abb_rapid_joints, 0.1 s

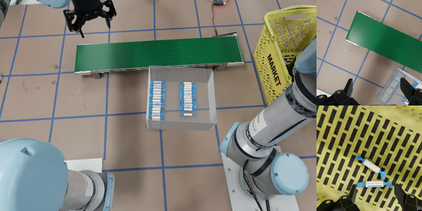R joints 47 -80 128 -139 -91 22, 405 -570 30, 0 0 -100, -91 -43 0, 73. L joints -96 -90 -89 -91 93 -32, 477 199 342, -1 5 -100, 43 -90 -5, 89. Camera -38 20 897, 39 -2 -92, -6 -100 -1
T_ROB_R: MoveAbsJ [46.7,-79.9,128.5,-139.3,-90.5,21.7], vmax, fine, tool0;
T_ROB_R: g_MoveTo 73.4;
T_ROB_L: MoveAbsJ [-96.0,-89.8,-88.7,-91.2,93.0,-32.0], vmax, fine, tool0;
T_ROB_L: g_MoveTo 88.9;

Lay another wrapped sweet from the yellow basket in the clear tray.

T_ROB_R: MoveAbsJ [46.7,-78.2,129.1,-141.6,-90.5,21.7], vmax, fine, tool0;
T_ROB_R: g_MoveTo 74.1;
T_ROB_L: g_MoveTo 89.0;
